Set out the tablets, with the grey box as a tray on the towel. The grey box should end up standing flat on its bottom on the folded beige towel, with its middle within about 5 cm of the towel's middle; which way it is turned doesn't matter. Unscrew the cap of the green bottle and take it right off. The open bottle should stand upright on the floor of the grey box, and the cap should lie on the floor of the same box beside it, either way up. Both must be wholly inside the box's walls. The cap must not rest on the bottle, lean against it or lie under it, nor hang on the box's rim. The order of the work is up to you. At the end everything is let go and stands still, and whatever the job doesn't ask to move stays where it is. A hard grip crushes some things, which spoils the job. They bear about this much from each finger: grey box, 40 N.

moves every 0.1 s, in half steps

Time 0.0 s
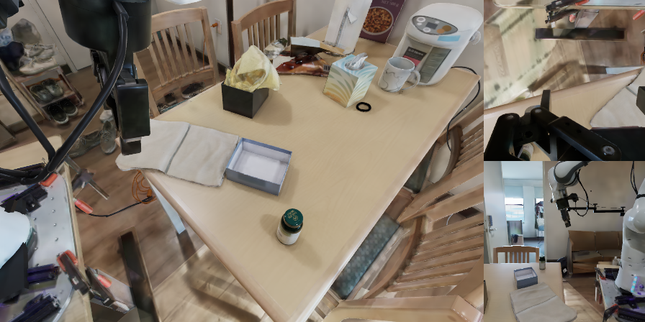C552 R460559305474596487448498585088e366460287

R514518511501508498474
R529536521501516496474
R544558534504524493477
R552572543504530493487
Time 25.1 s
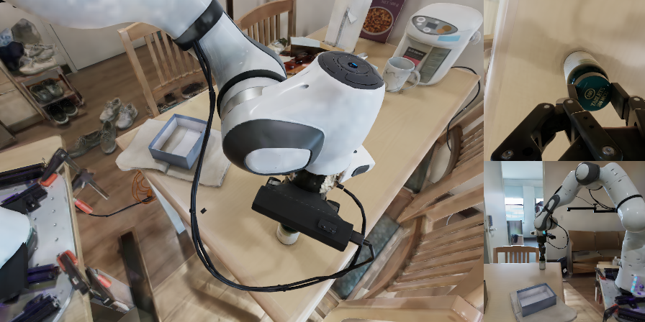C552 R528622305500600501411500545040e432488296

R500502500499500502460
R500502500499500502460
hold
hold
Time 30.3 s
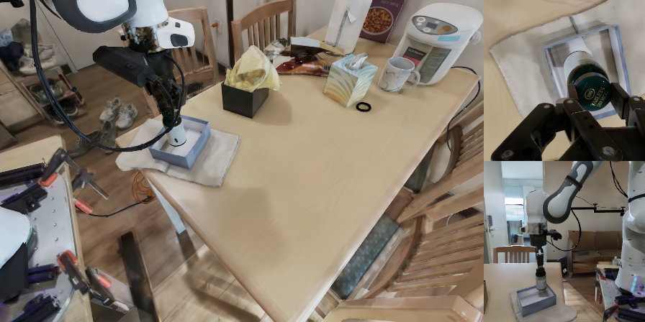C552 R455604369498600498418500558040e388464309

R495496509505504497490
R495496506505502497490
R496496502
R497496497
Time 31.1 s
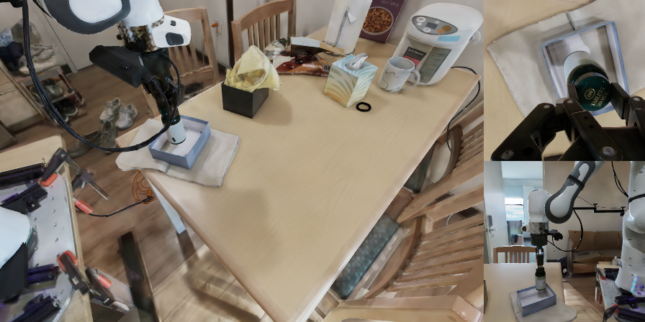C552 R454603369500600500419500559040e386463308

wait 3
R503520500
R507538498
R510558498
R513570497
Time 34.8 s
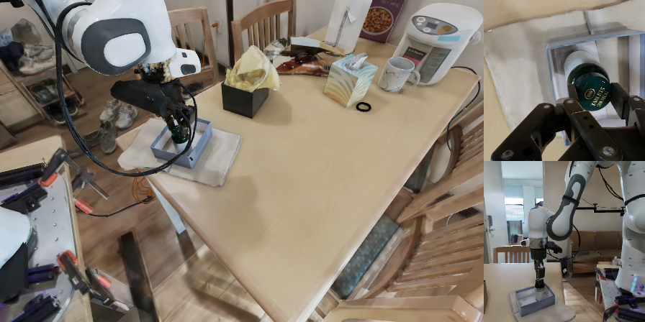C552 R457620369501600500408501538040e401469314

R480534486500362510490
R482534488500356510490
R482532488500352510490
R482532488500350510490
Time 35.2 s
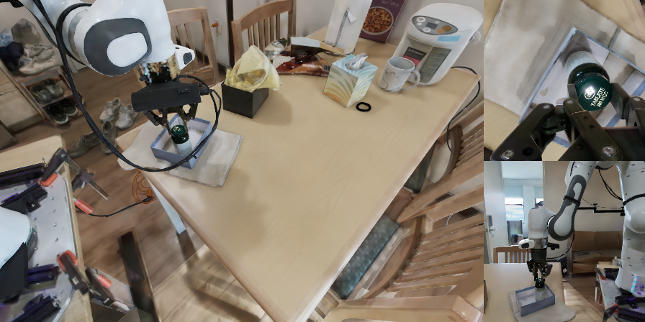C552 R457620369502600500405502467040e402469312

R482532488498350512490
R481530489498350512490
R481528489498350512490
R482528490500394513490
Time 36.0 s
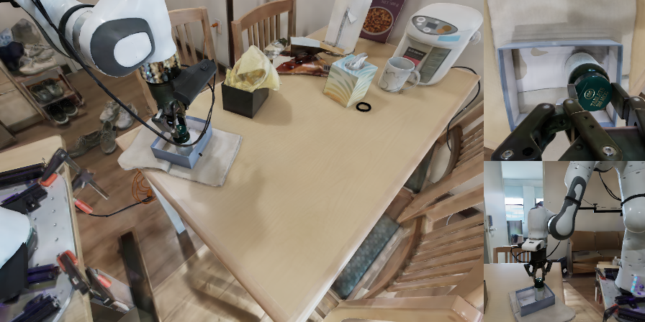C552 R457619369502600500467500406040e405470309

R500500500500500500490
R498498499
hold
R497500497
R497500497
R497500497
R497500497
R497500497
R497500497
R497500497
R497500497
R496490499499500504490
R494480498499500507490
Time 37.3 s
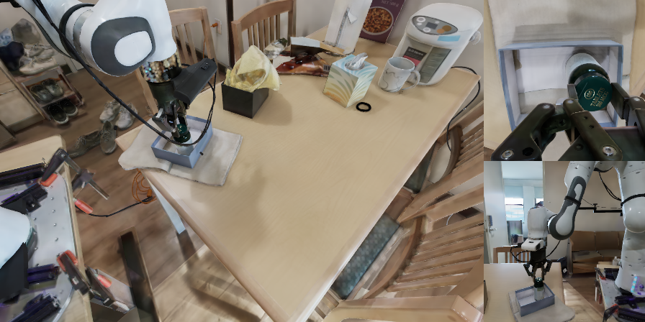C552 R458619369502600500466501406040e405470309

R495468496499500507490
R495458496501498506490
R485454506
R471452513
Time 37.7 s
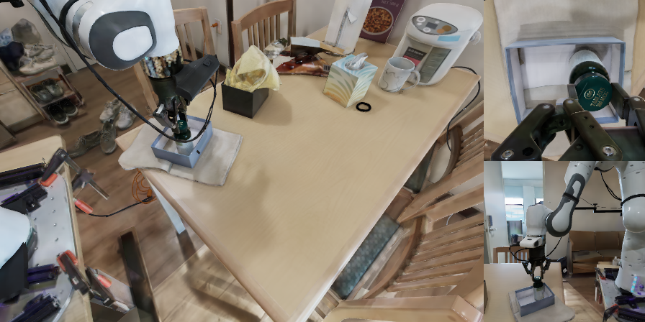C552 R458616371500600501465501406040e404469308

R458462522
R454474524
R455484520
R463488511
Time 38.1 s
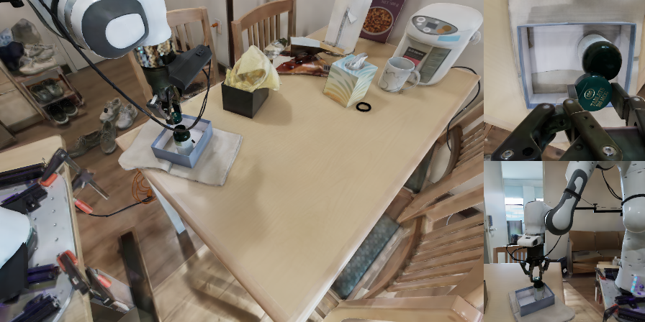C552 R453614376500600502467502405040e401468310

R466490506
R471490504
R471492504
R471492504
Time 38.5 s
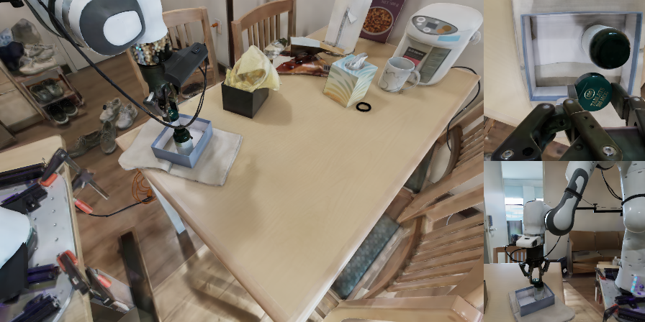C552 R451614379500600502467502406040e401468310

R471494504
R472494503
R476494501
R480494496
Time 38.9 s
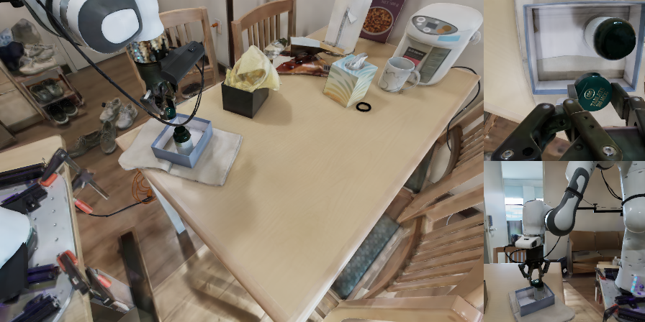C552 R449614381500600502467502406040e401468311

R485494493
R486494491
R488494490
R488494490
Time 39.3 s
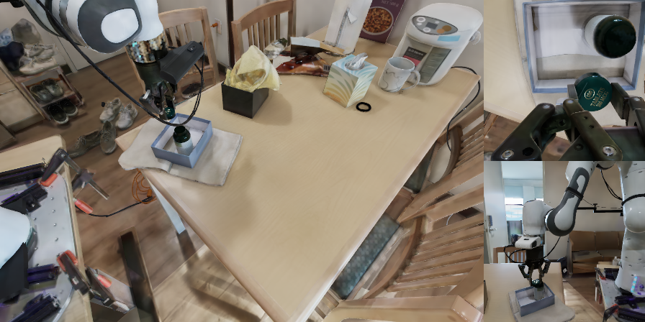C552 R448614381499600501467501406040e400468311

R489494491
R492492494
R495492493
R499492494
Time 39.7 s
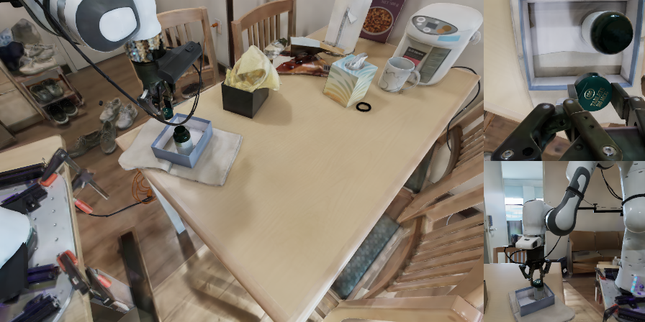C552 R447614380499600500467500406040e400468311

R499494494
R500496497
hold
hold
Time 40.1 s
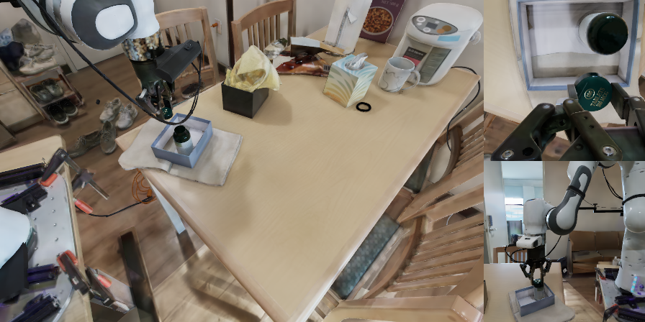C552 R447613379500600500467500406040e398467311

hold
hold
R502522501
R503544503
R505572504
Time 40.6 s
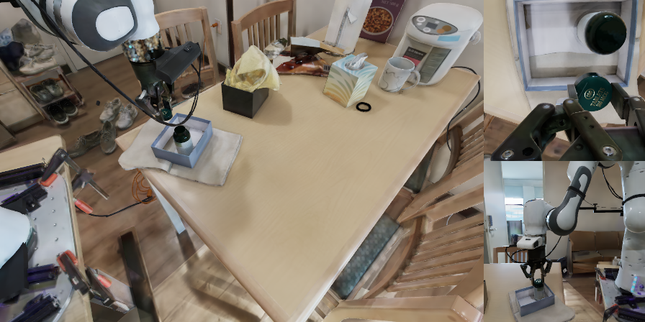C552 R447614379500600499467499406040e400468311

R506598508
R506600515
R506600521
R509592523504498501490
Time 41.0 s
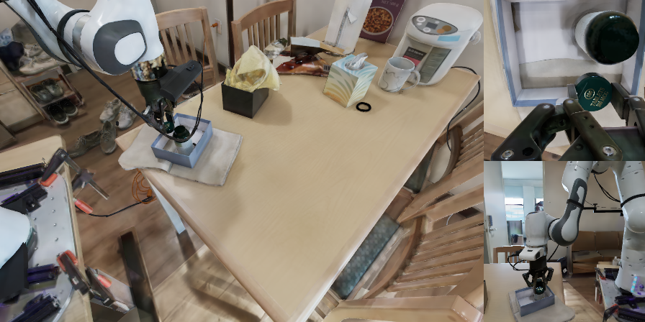C552 R446626377499600498467498406040e408473314

R511582525
R512574523
R511562522
R510554519
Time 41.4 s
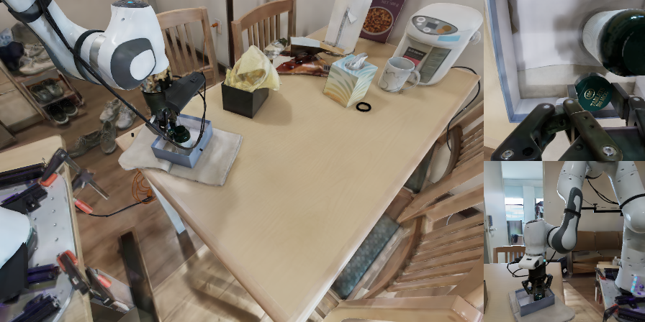C552 R447633378499600498467498406040e414478318

R509548518
R508544515
R507544514
R507544514
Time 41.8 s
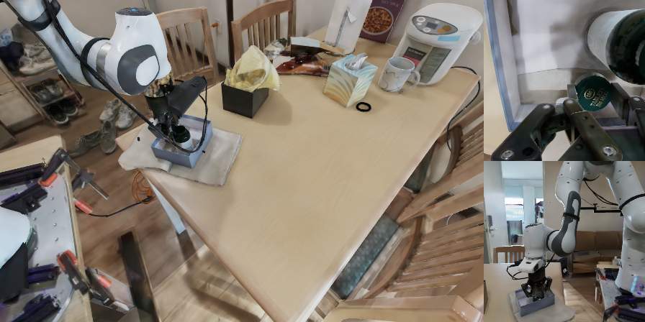C552 R447637379499600498467498406040e417480320

R505544512
R505540512
R507534511
R507528511
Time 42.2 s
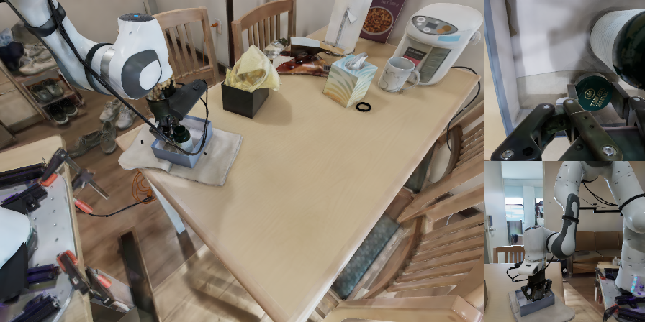C552 R447639379499600499467498406040e418482321

R505526509
R505524509
R505524509
R502522507
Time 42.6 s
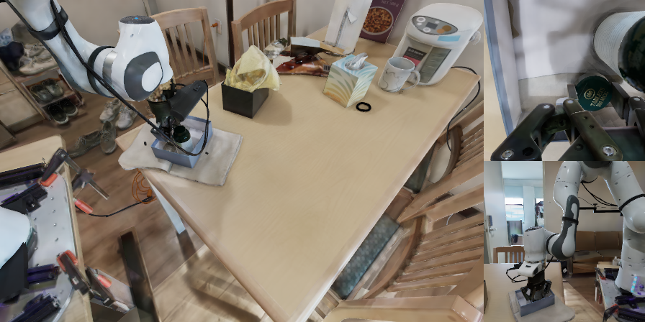C552 R448641380500600499467499406040e419483322

R502516507
R502508504
hold
hold
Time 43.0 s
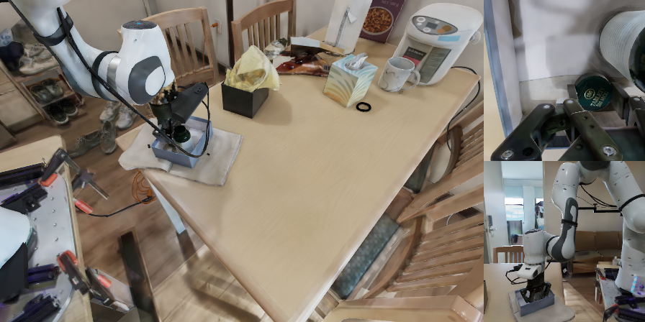C552 R448642381499600500467500405040e420484323

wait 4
R497498497
hold
hold
R498498499
R500498497
R500498497
R500498497
R500498497
R500498497
R500498497
R500498497
R500498497500500500514
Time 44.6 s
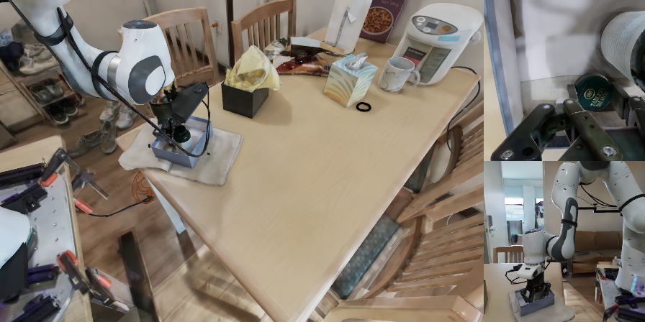C552 R448642381500600500468500405040e420484323

R500498497500500500514
R500498497500500500514
R500498497500500500508
hold
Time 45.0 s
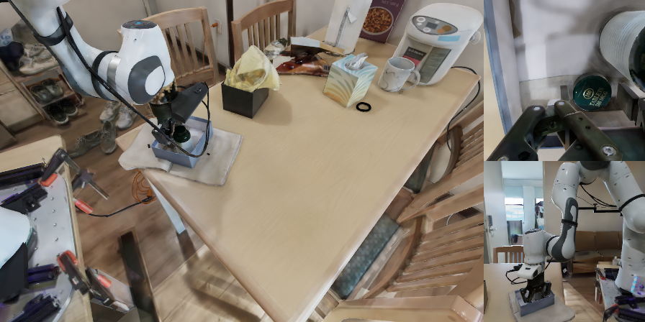C552 R448642380500600500468500405054e420484323

hold
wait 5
R500472500
R500446500
R499402502
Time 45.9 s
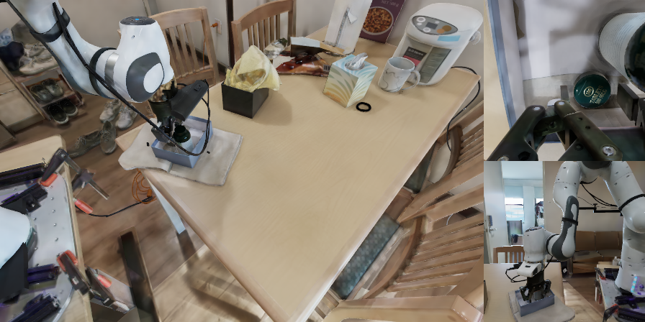C552 R448639381500600501467501406054e418482320

R497368497
R496346492
R493336486494496501500
R490356484494496501500
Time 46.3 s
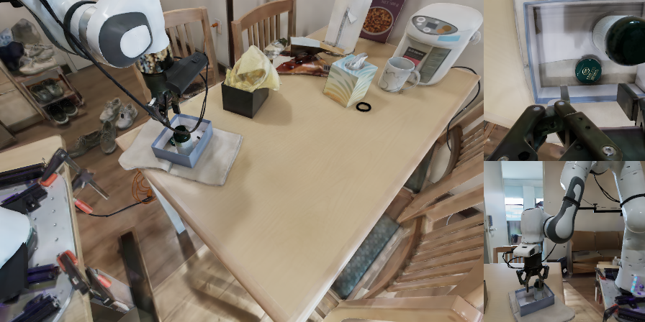C552 R450619382500600502466501406054e407472313

R487376484494494501500
R487420487496494502500
R488456490
R488482495
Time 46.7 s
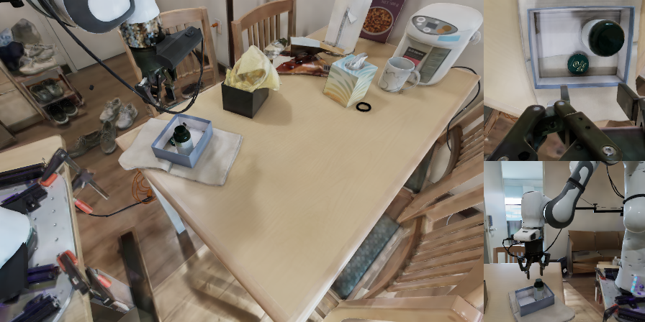C552 R449606380502600500467500406054e393465310

R490494500
R491498505501498506500
R491496508
R492496509
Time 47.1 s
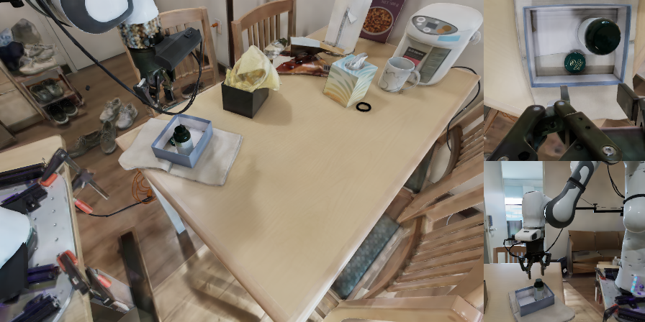C552 R448606380500600499467500406054e393465310

R496494507
R501494506
R503496505
R505496504
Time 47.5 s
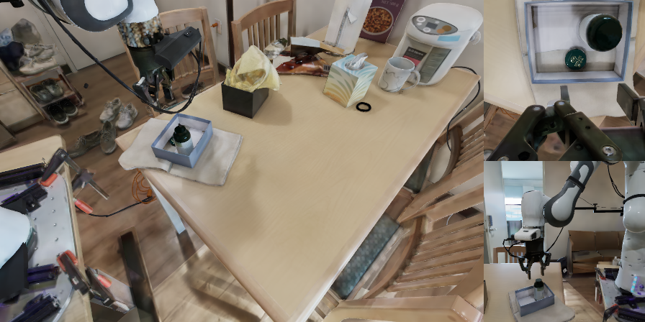C552 R448606380499600500468499405054e393465310

hold
hold
hold
hold
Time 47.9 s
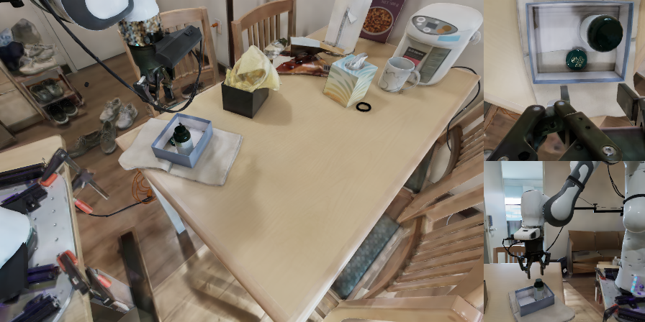C552 R448606381499600500468499405054e393465310

hold
hold
hold
hold
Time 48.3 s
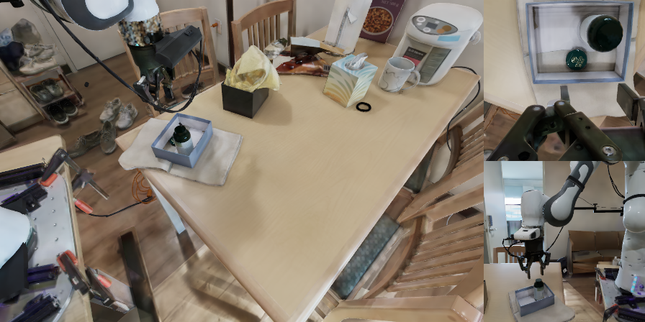C552 R448606381499600500468499405054e393465310

hold
hold
hold
hold
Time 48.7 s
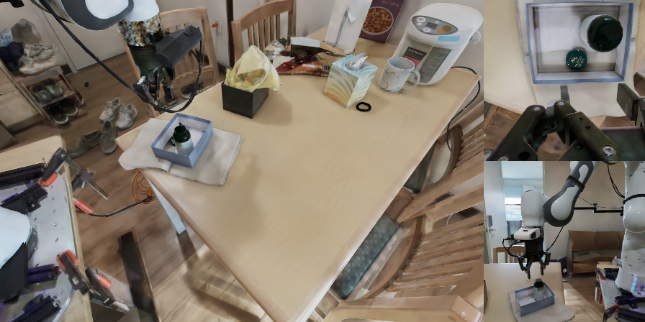C552 R448606381499600500468499405054e393465310

hold
hold
hold
hold
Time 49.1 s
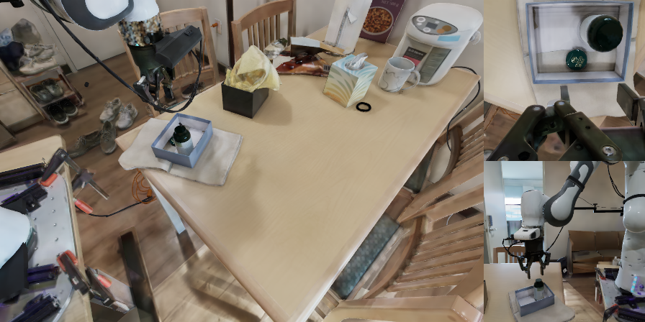C552 R448606381499600500468499405054e393465310

done
